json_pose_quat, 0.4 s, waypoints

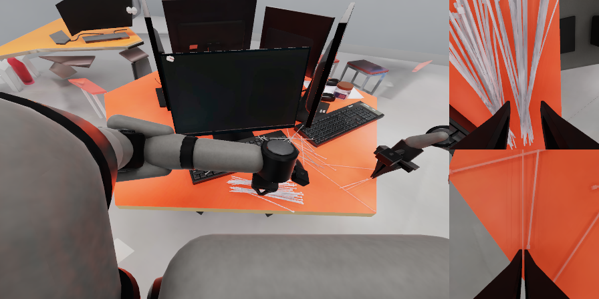R 407 -445 29, -15 33 -93, 92 40 -1, 2. L 345 -48 47, 0 -1 -100, -98 20 0, 32. Base. Camera 64 61 509, 70 1 -72, 1 -100 -1
{"right": {"position": [0.407, -0.445, 0.029], "rotation": [0.157, -0.539, -0.822, -0.099], "gripper": 0.002}, "left": {"position": [0.345, -0.048, 0.047], "rotation": [0.001, 0.634, -0.774, 0.003], "gripper": 0.032}, "base": [0.000, 0.000, 0.000]}

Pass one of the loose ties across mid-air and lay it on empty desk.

{"right": {"position": [0.413, -0.383, 0.090], "rotation": [0.145, -0.592, -0.786, -0.099], "gripper": 0.000}, "left": {"position": [0.380, -0.031, 0.117], "rotation": [0.077, 0.636, -0.762, 0.096], "gripper": 0.027}}
